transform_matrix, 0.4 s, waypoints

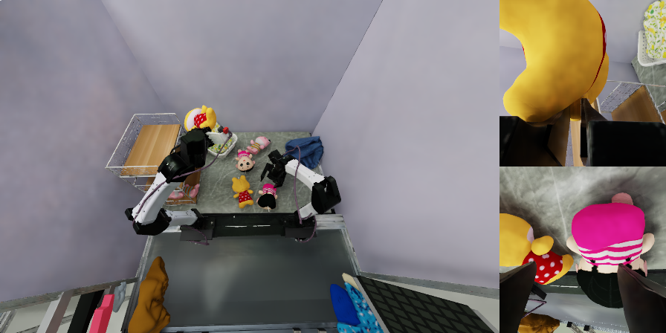R 223 -129 112, 11 20 -97, -42 -88 -23, 86. L 287 221 506, 98 6 -16, -14 -33 -93, 12. Camera -174 10 971, 52 -2 -86, -2 -100 1
right matrix: 0.899 -0.425 0.110 0.223 -0.439 -0.876 0.200 -0.129 0.011 -0.228 -0.974 0.112; gripper: 0.086
left matrix: 0.107 -0.137 0.985 0.287 -0.942 -0.330 0.056 0.221 0.317 -0.934 -0.164 0.506; gripper: 0.012

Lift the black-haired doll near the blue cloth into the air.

right matrix: 0.913 -0.375 0.160 0.217 -0.392 -0.915 0.091 -0.144 0.113 -0.146 -0.983 0.083
left matrix: 0.098 -0.136 0.986 0.283 -0.951 -0.304 0.053 0.224 0.292 -0.943 -0.159 0.508; gripper: 0.000
